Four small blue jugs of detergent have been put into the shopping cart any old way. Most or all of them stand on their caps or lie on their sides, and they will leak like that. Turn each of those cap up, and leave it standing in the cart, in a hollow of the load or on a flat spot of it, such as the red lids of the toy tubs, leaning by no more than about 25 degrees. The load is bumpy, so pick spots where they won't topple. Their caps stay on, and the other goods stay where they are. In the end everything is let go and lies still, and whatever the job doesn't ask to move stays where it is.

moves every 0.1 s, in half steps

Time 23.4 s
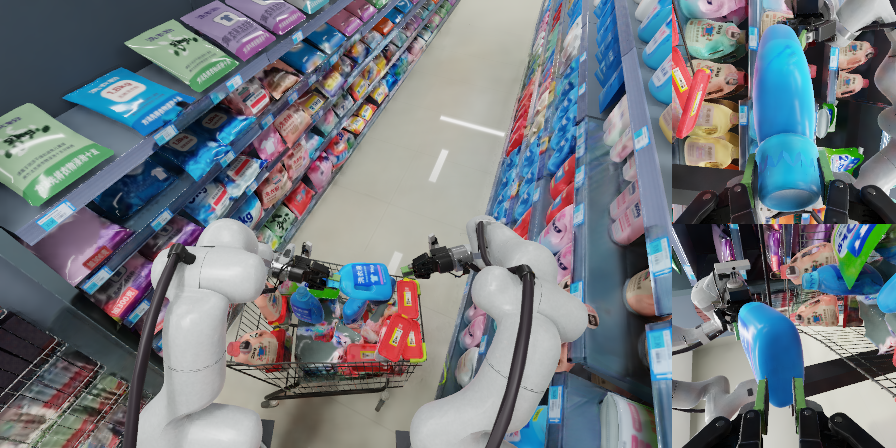C551 R562759403405527487528596493024e602661328 L505755390596513475515401503054e437649337

R503560427488506447500 L476484471501536548490
R501564423488506447500 L476486471504536549490
R501568421488506447500 L475488472506534548490
R500572419486506447500 L474490474507534547490
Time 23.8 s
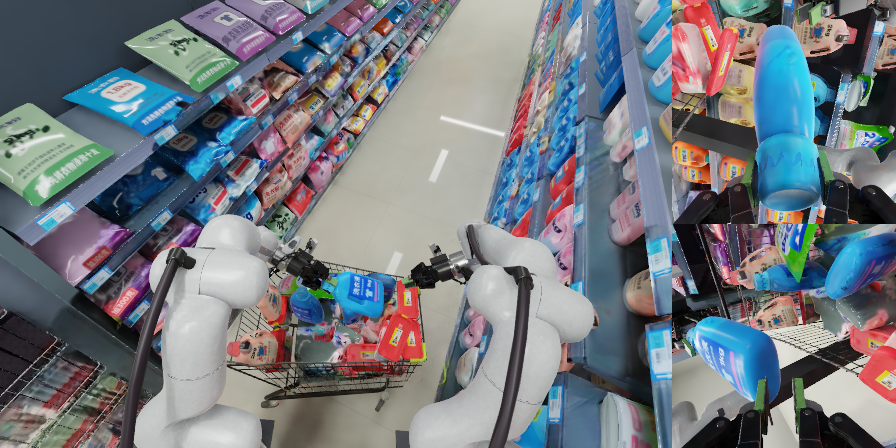C551 R564769396414550490551585486024e594650323 L500755385584533457536407499054e440645332

R500572419486506447500 L473490477511534545490
R502570420486506447500 L472490480514534546490
R503570422486506447500 L470488482516532546490
R505568421486506447500 L471488484519532544490
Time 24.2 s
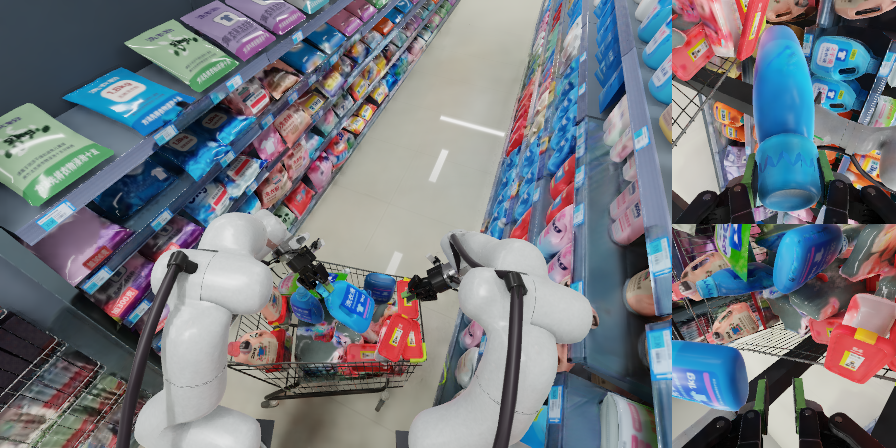C551 R566779388429570490570568477024e587643319 L495755380566551444554417487054e443642329

R506566423488506447500 L470486487521532543490
R506566423488504448500 L470486487523532542490
R505570426487504449500 L471484489527532541490
R503574427487504449500 L471484489528532540490
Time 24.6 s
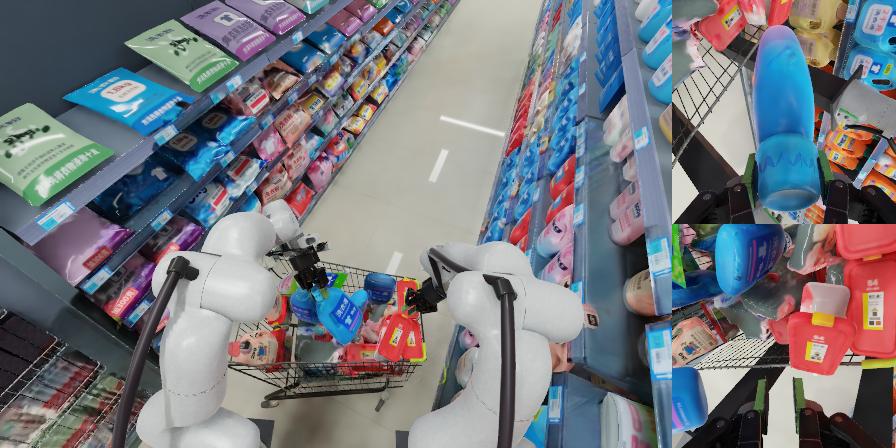C551 R567790379449586489584546470024e580640317 L490756376543566438565430471054e445639324

R499584437488504453500 L473484492529530537490
R496590447490504456500 L474484492530528533490
R494590457490502463500 L479484492529524527490
R498572470491500474500 L476486491531526526490
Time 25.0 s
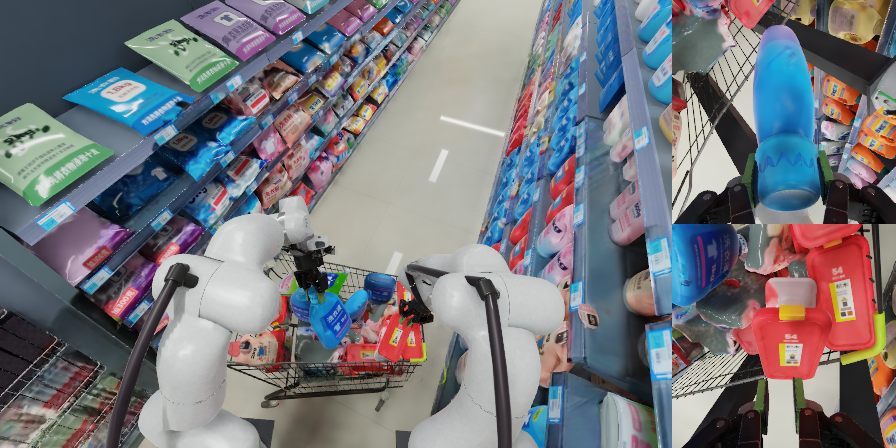C551 R567800373467594488590527464024e573640318 L486755373522576439570444455054e448635319

R500552480492496486500 L473484488534530529490
R505534487494496492500 L470484487540532531490
R508522492496496495500 L472482486541534530490
R507518495497496497500 L474480485544536526490
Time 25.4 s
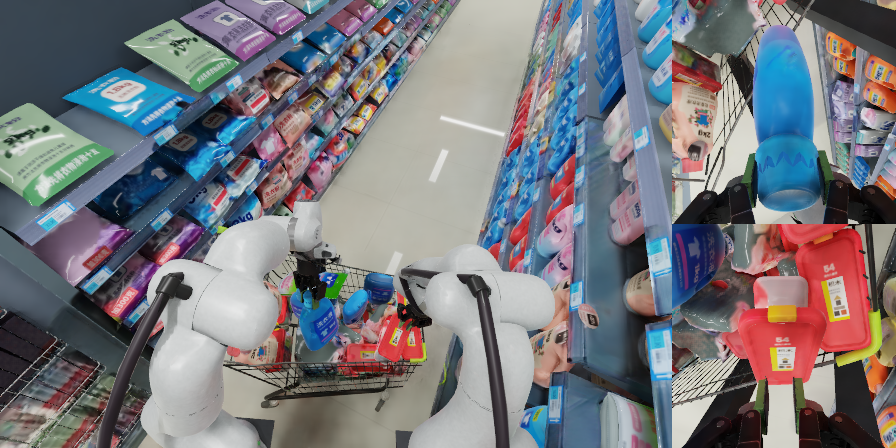C551 R567803372471595487590523463024e571642321 L480756370500585447568461438054e448632312

R502518495497494497500 L474478485546538526490
R498518496497494497500 L475478487547538523490
R497516497 L476476489548538520490
R496512502 L477486488548540514490
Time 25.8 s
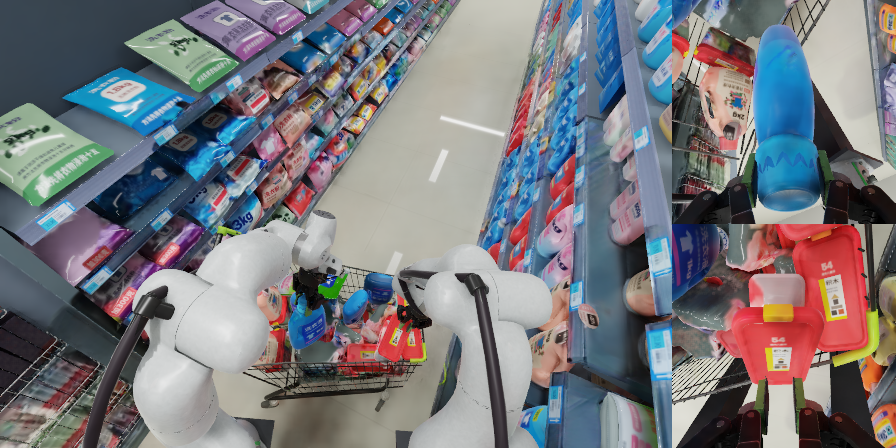C551 R567805371472595485591521465024e571643322 L474756366479590462560481422054e447627303

R499506503 L477494488545544509490
L478512484542548501490
R503498503 L479528481539552494490
R503496501 L481538482534552487490
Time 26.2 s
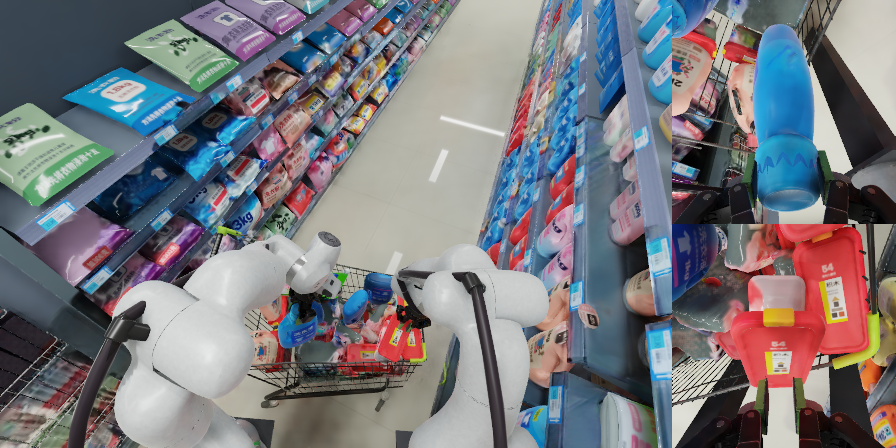C551 R567805371473595485592521466024e570644322 L468762362468593480544495410054e443624296

R500496500 L488538483528550484490
R499496498 L495528489523548483490
R499496498 L505508502520536485490
R499496498 L509498511520532485490
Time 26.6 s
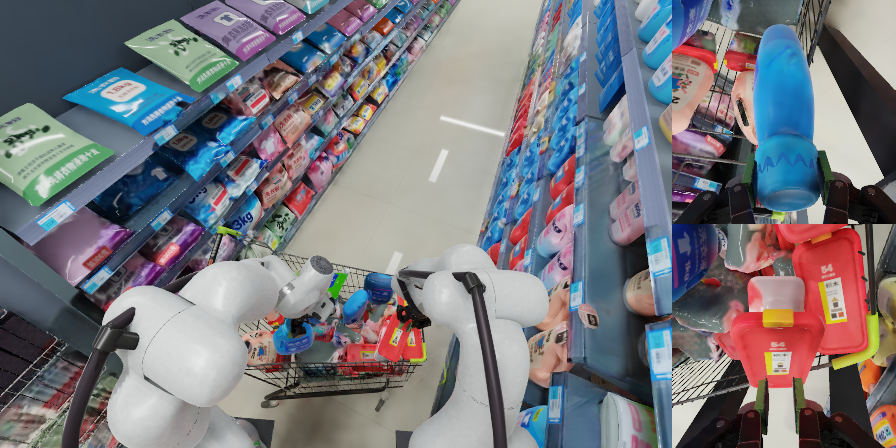C551 R567805371473595485592521466024e571644322 L463771356468594488529498404054e441623294

R499496498 L512492519520530485490
R499496498 L514492522520530485490
R499496498 L515490520520528485490
R499496498 L516490517517526484490
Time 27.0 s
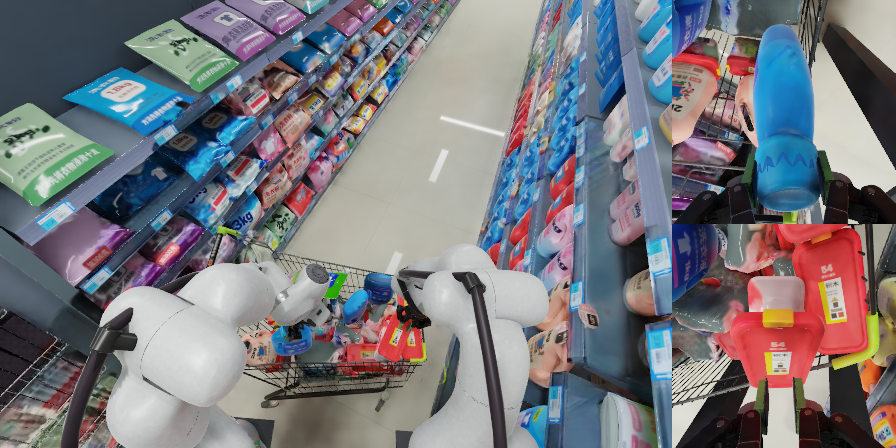C551 R567805371473595485592521466024e571644322 L461774355469595493521499402054e441623293

R499496498 L519488518517526484490
R499496498 L519486518517524484490
R499496498 L520486520518524486490
R499496498 L522482521518522486490
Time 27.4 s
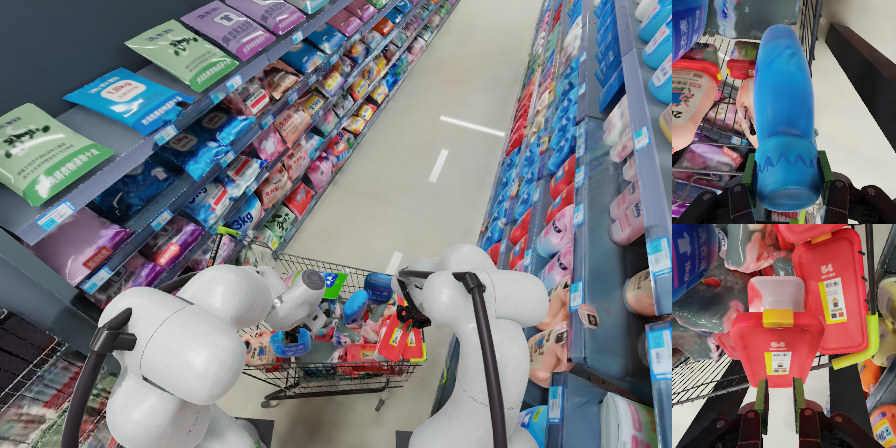C551 R567805371473595485592521466024e571644322 L460776354470595495516500401054e441623294

R499496498 L525478522516520486490
R499496498 L527474523516516486490
R499496498 L531472526516514486490
R498496496 L531472526516514486490
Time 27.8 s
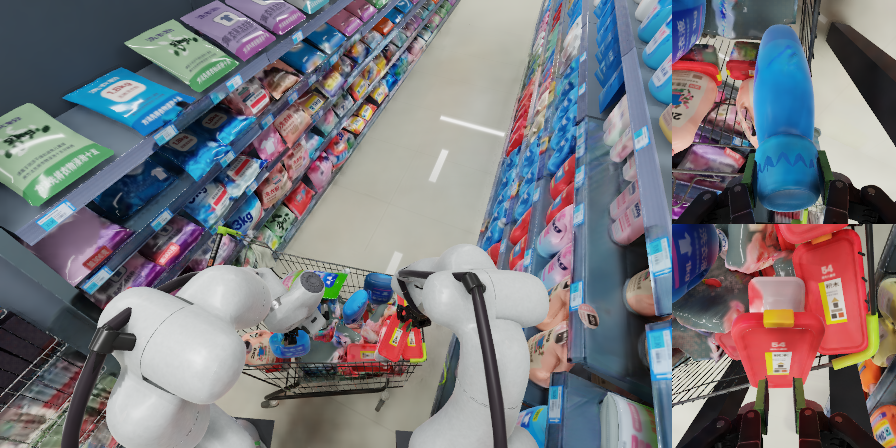C551 R567805371473595485592521466024e571644322 L459777354471596496514501401054e440623293

R498498496 L532470528516514486490
R498498496 L527472523514512487490
R498500496 L522476516511508491490
L512484508506504493490
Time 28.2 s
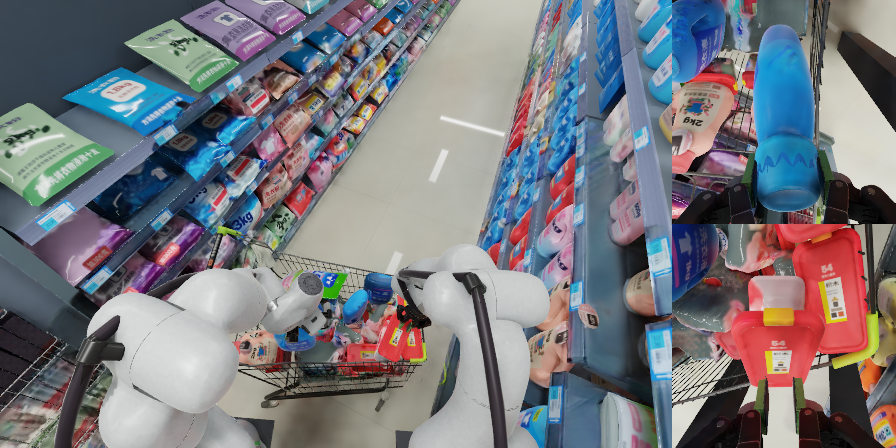C551 R567805371473595485592521466024e571643322 L462774357475597504509506401054e438622291

L507492501
hold
L503506501
L505508502
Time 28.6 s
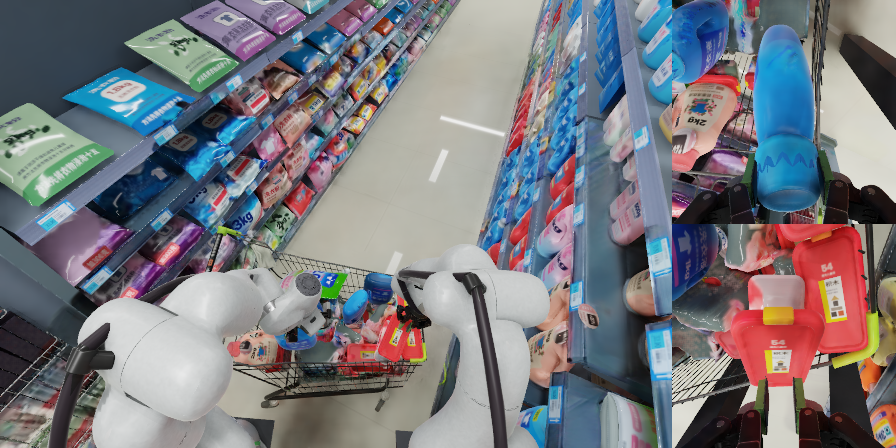C551 R567805371473595485592521466024e571643322 L462773357476597505508507401054e437622289

L505506502
L505506502
L505506502
L503506503
L503506503
L503506503
L503506503
L504504505
L504502505
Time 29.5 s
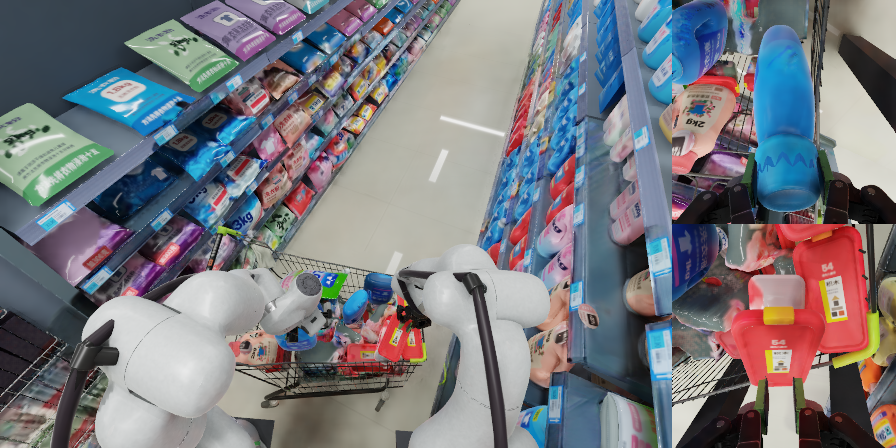C551 R567805371473595485592521465024e571643322 L463774357476597504509506401054e438622290

hold
hold
hold
L498498496
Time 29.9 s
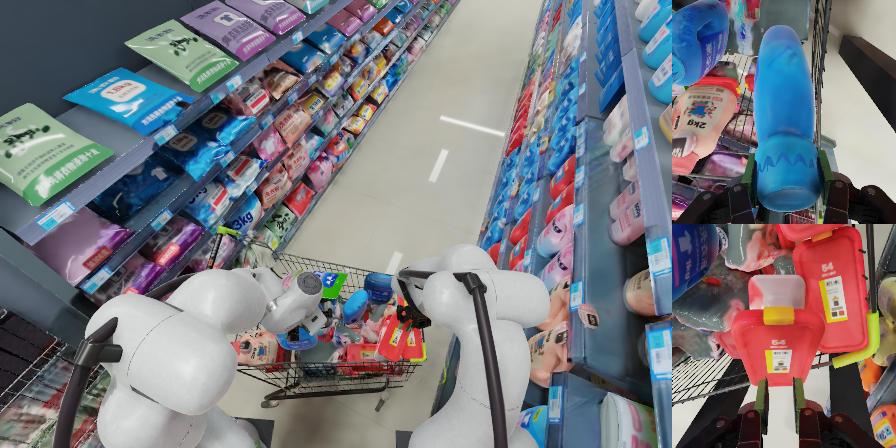C551 R567805371473595485592521466024e571644322 L463774358476597504509506401054e438622290

L498498496
L498498496
L498498496
L498498496
L498498496
R497510499 L498498496
R495518498 L498498496
R490538498 L498498496
R488556497 L498498496
R487572501 L498498496
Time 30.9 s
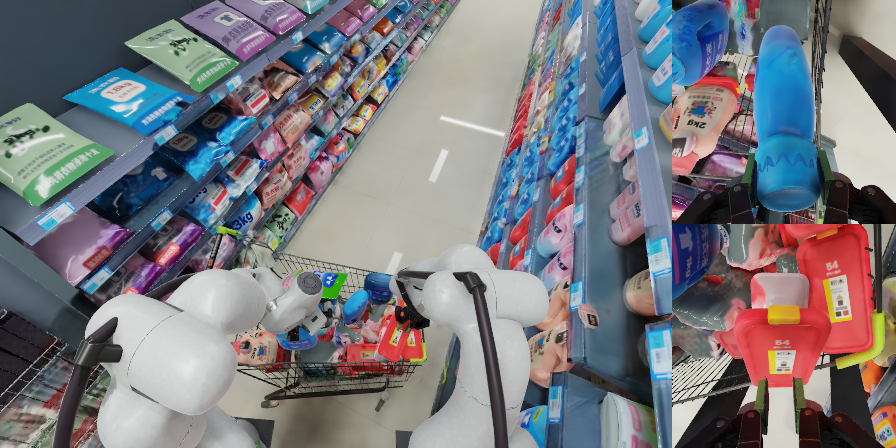C551 R565807370473595484592521466024e571645323 L463774358476597504509506401054e438622290

R491580508 L498498496
R492582521
R495580533
R496578537
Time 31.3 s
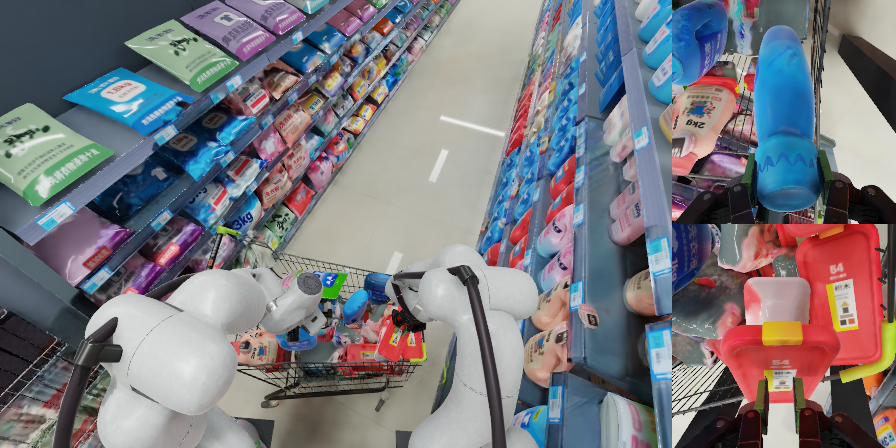C551 R564815371474595484592520466024e571650328 L463774357476597504509506401054e438622290

R496576535
R496574530
R494574527
R494566522
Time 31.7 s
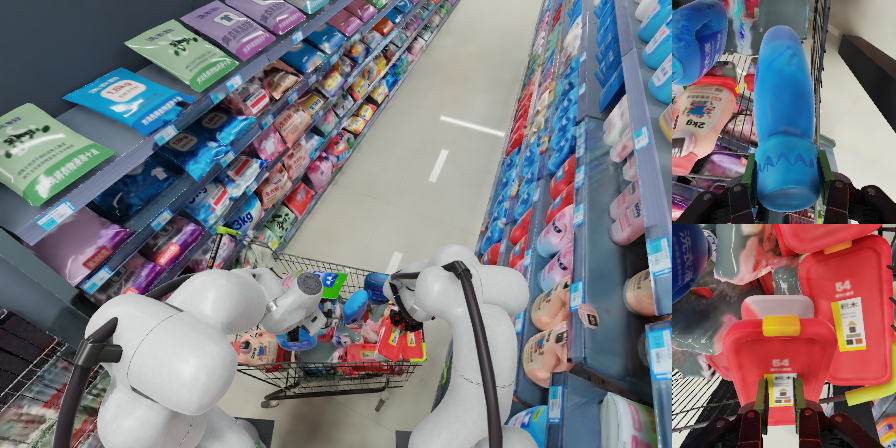C551 R564821374473595483592520465024e571656333 L463774357476597504509506401054e438622290

R493560518
R494554516
R495548513
R496546511
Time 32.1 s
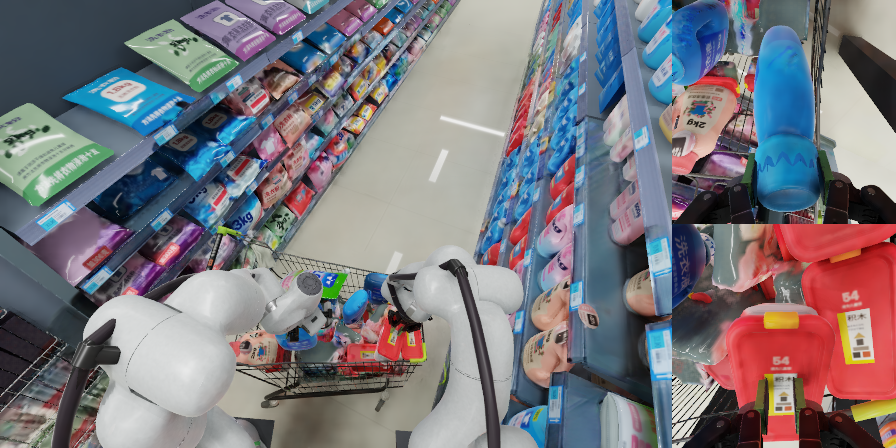C551 R563825375473595484592520465024e571660335 L463773357477597504509506401054e438622290

R495546509
R496552506
R495554504
R497550503
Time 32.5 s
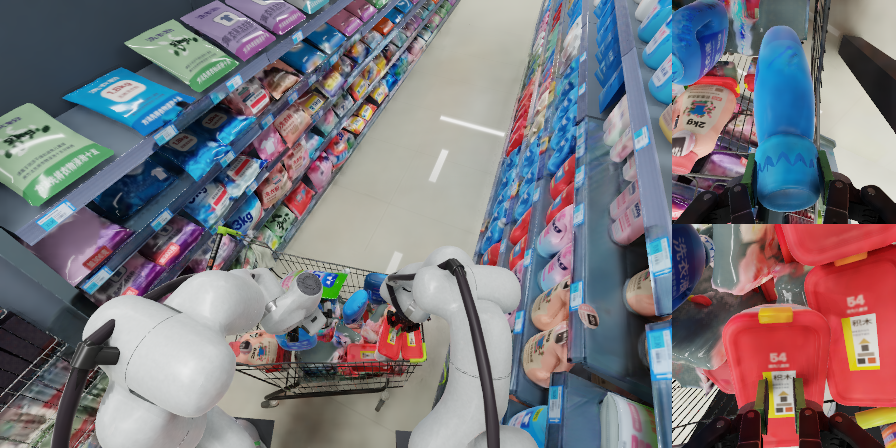C551 R562828375473595484592520465024e571662336 L463773357477597504509506401054e438622290

R500542504
R500534504
R500528504
R501528506
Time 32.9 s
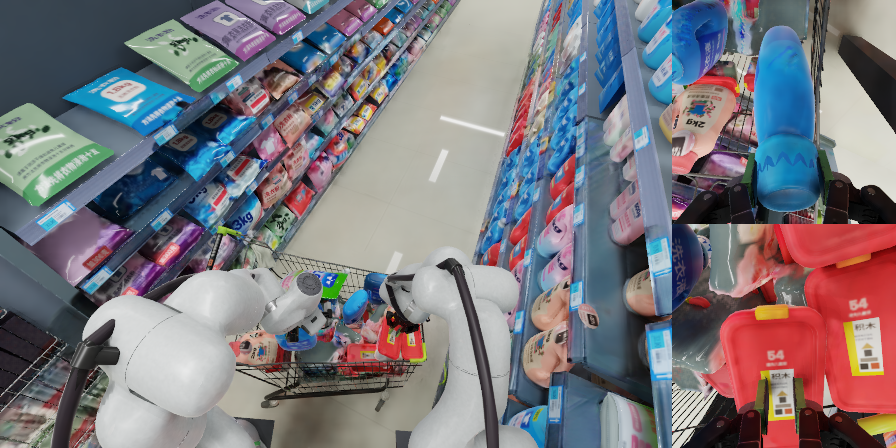C551 R562830376473595484591520465024e571664337 L463773357476597504509506401054e438622290

R501526508
R502522510
R501514513
R499514512
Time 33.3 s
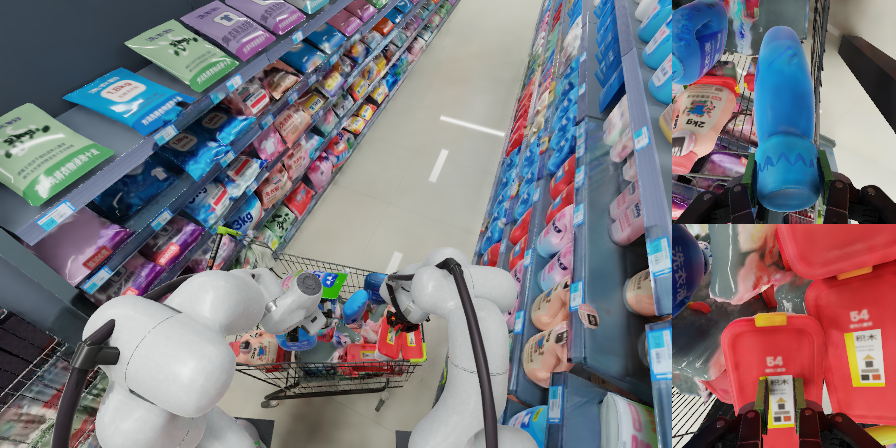C551 R562831377473595485591521465024e572666338 L463773357476597504509506401054e438622290

R499514512
R499514512
R499514512
R499514512
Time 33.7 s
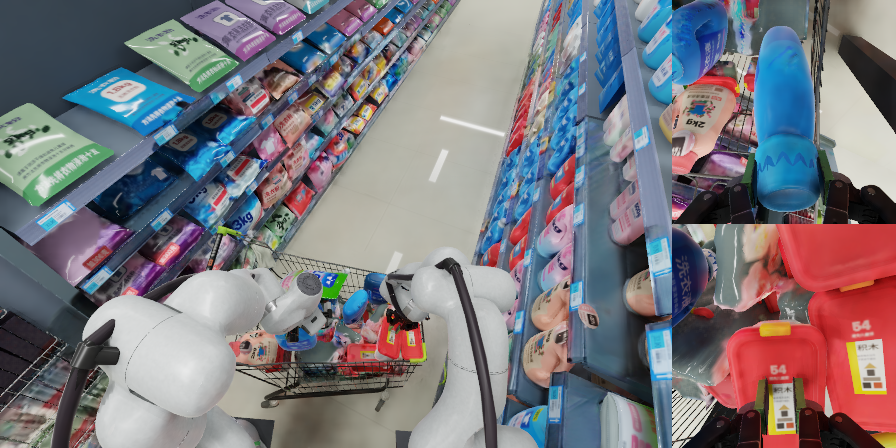C551 R562832380472595486591521465024e572666339 L463773357476597504509506401054e438622290

R500514509
R500514504
R499512498
R498512495494500501500
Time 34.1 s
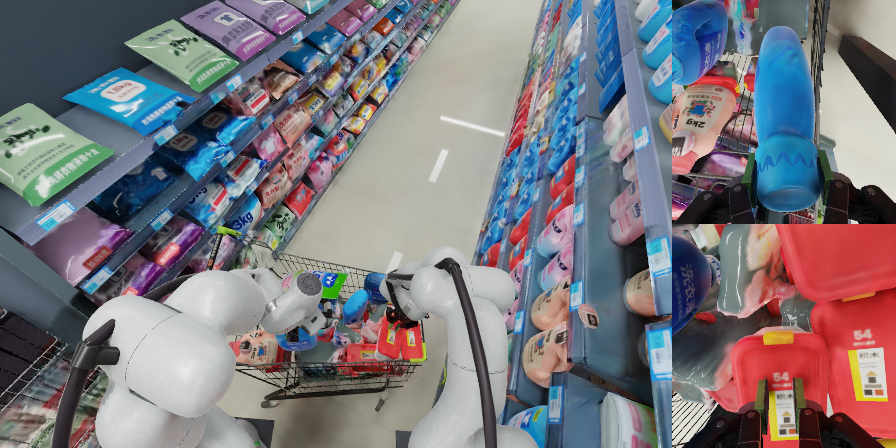C551 R562832382472595487591522465024e572667339 L463773357476597504509506401054e438622290

R499512492494500501500
R502500495494500501500
R505488496
R511466500
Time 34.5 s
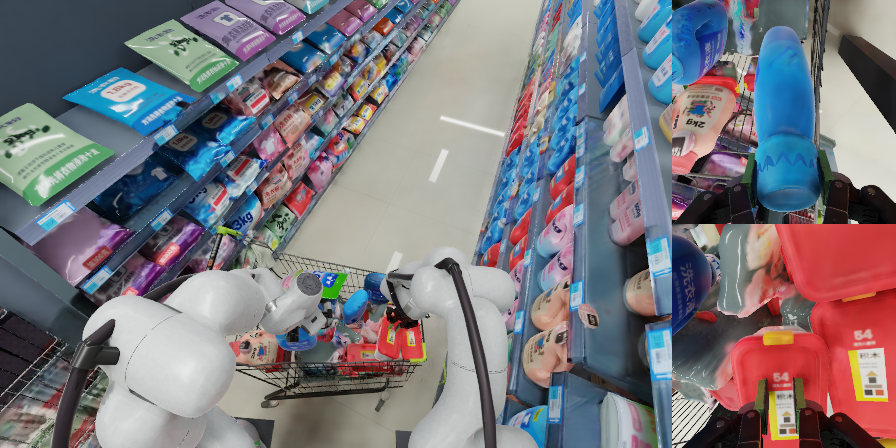C551 R562832382472595486591522465024e572667339 L463773357476597504509506401054e438622290

R517442504
R522420506
R525402507
R517412499
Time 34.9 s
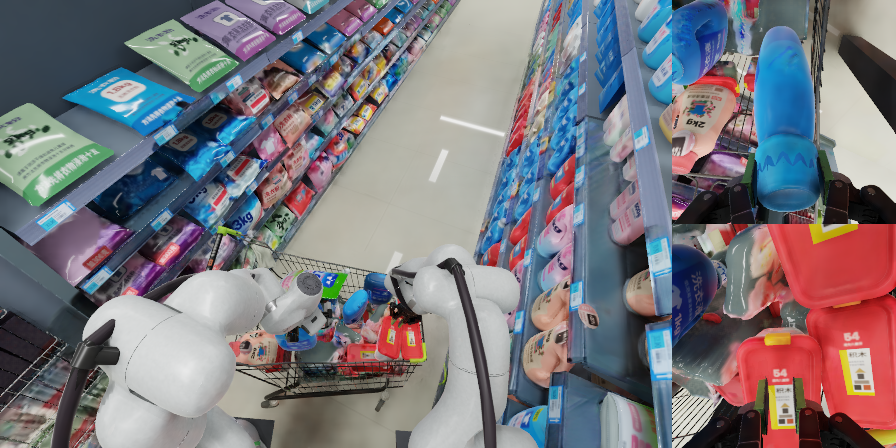C551 R565826385471595487591523465024e572664337 L463773357476597504509506401054e438622290

R510432489496498495500
R503454477494498496500
R501470471493500494500
R501476473493500494500
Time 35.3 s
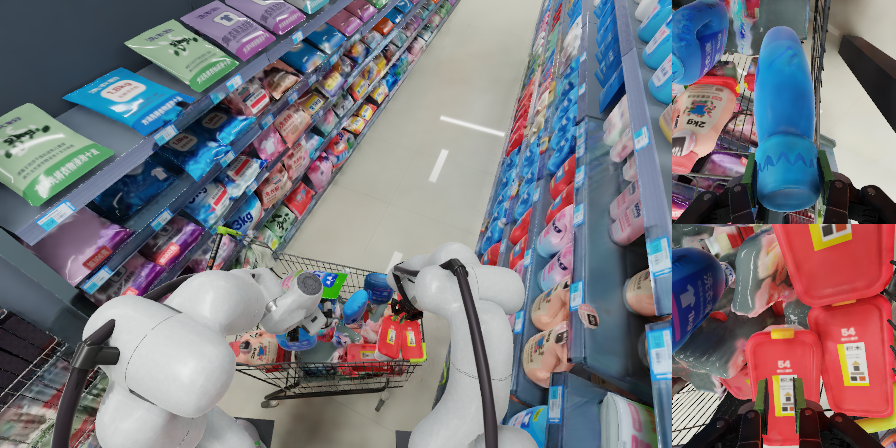C551 R566822385471595487591523466024e572660335 L463773357476597504509506401054e438622290

R505474476493500494500
R503474481
R501476488
R499484494
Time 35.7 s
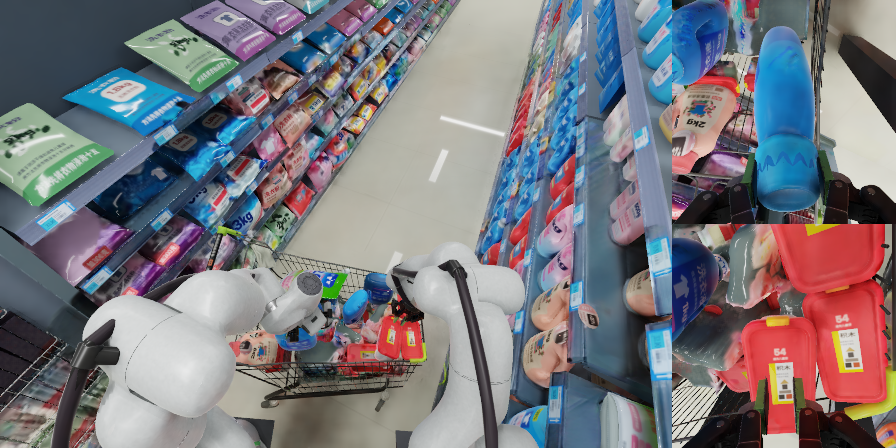C551 R566819383473595484591521465024e571658334 L463773357476597504509506401054e438622290

R501494497
hold
R503508501
R502508504
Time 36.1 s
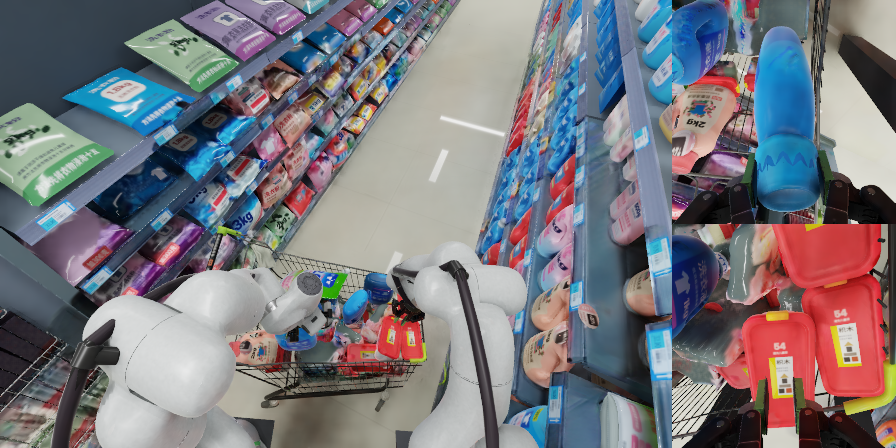C551 R566818382473595484591520465024e571657333 L463773357476597504509506401054e438622290

R500508504
R500508504
R500508504
R500508504
R500508504
R500506504
R501506506
R501504506
R501502506
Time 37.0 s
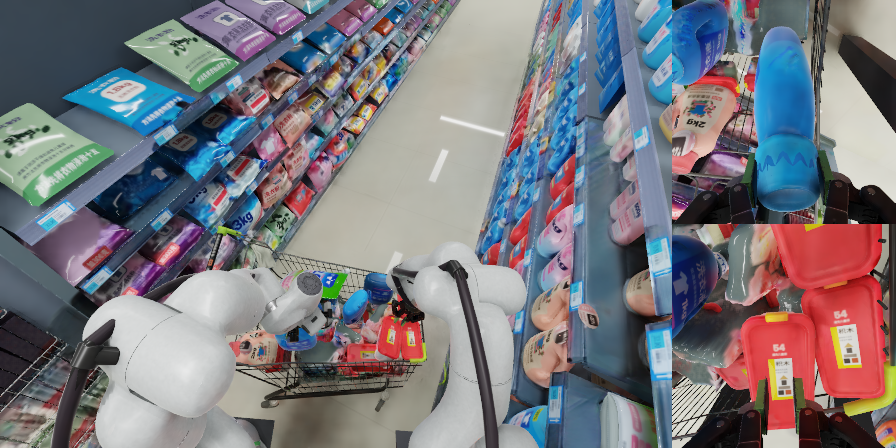C551 R566819382473595484591520465024e571657334 L463773357476597504509506401054e438622290

R500502504
hold
hold
hold
hold
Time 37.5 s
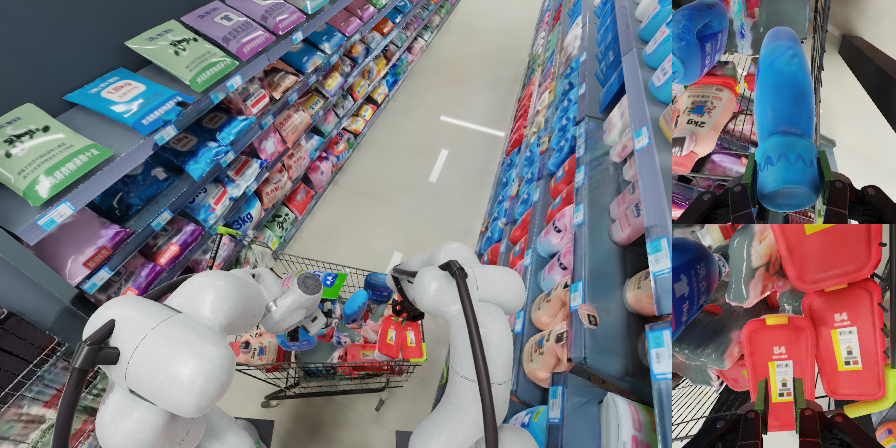C551 R566819383473595484591520465024e571658334 L463773357476597504509506401053e438622290

R499480503501498508540 L498520501500504496490
R501464506505496515540 L496540502499506492490
R501436513505494526540 L496570502500508489490
R501412517509492535540 L495596502500506489490
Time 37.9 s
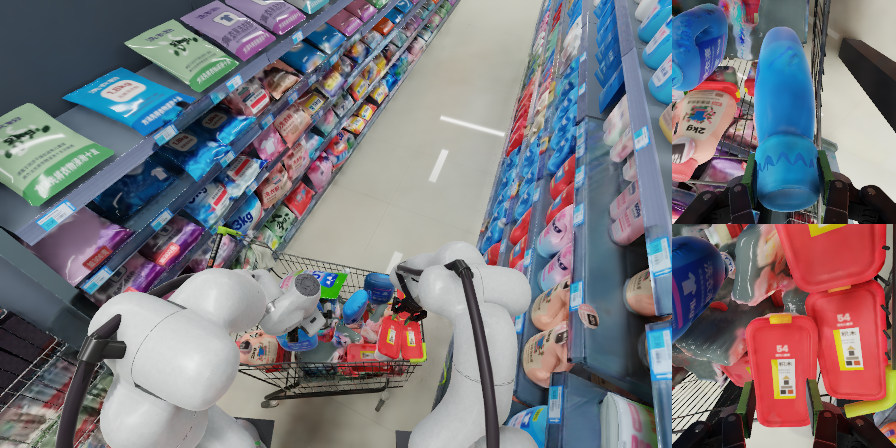C551 R566817384467593484590526466054e574657333 L463777358479598504507506400053e440623293

R501404517509492535540 L491602500499506492490
R497394519512492538528 L491610500499504494490
R491394519511492541516 L494612501
R484408518512494536505 L500596504
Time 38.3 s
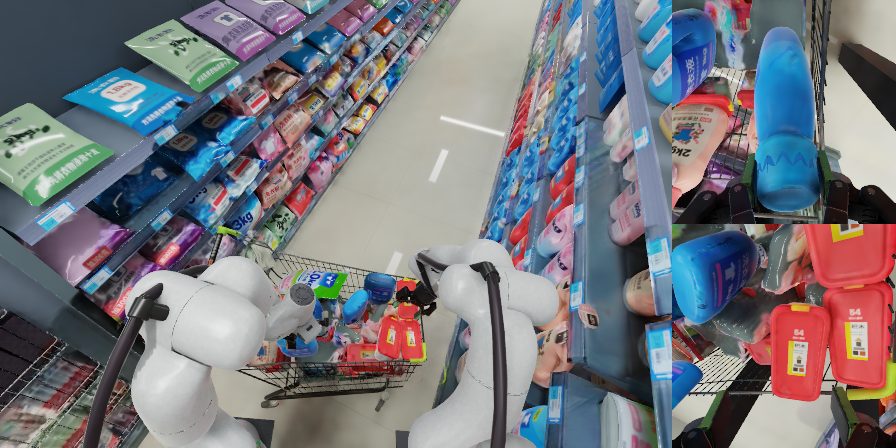C551 R569804387452587485586542470088e583652328 L462791357482598503505504400053e446628306

R482408523513494540500 L502592505
R482406528514492546500 L506590504
R479402533515492550500 L507582501
R482400538517492554500 L505576498
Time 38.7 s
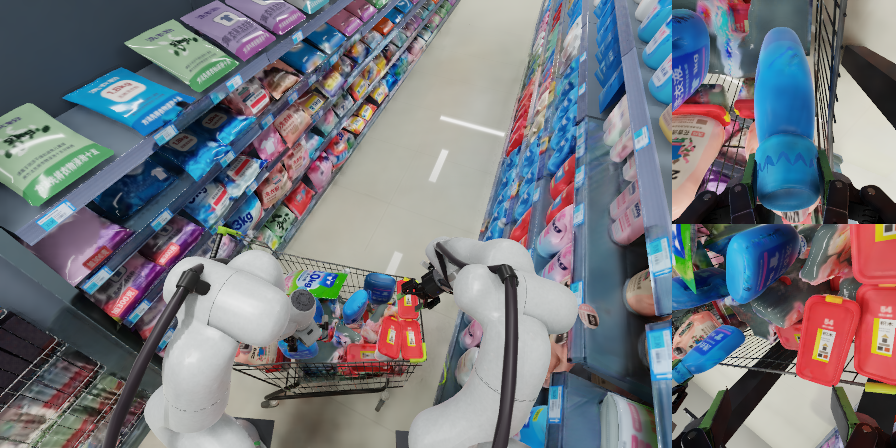C551 R568792389436576485577560476088e589650325 L462802358482598504505505400053e454636317

R483404542517492554500 L502560495
R481410546518492556500 L499546492
R479420551518492556500 L498534490
R478430553516492556500 L497526488
